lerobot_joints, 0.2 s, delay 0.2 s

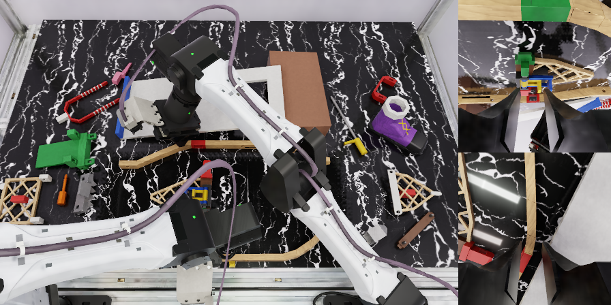R joints 43 160 166 -85 -27 -72, 362 94 56, -19 44 -88, 90 44 2, 23. L joints -71 97 61 -52 -15 107, 174 40 61, 26 4 -97, -5 100 3, 27. Camera -10 -11 724, 45 -1 -89, 0 -100 1
{"right_j1.pos": 42.5, "right_j2.pos": 160.5, "right_j3.pos": 166.1, "right_j4.pos": -85.3, "right_j5.pos": -27.5, "right_j6.pos": -71.6, "right_grip.pos": 27, "left_j1.pos": -71.2, "left_j2.pos": 97.1, "left_j3.pos": 61.4, "left_j4.pos": -52.0, "left_j5.pos": -14.5, "left_j6.pos": 106.7, "left_grip.pos": 31}

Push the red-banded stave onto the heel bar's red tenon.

{"right_j1.pos": 42.5, "right_j2.pos": 160.5, "right_j3.pos": 166.2, "right_j4.pos": -85.2, "right_j5.pos": -27.5, "right_j6.pos": -71.4, "right_grip.pos": 26, "left_j1.pos": -70.6, "left_j2.pos": 97.9, "left_j3.pos": 62.9, "left_j4.pos": -50.5, "left_j5.pos": -13.5, "left_j6.pos": 109.9, "left_grip.pos": 32}
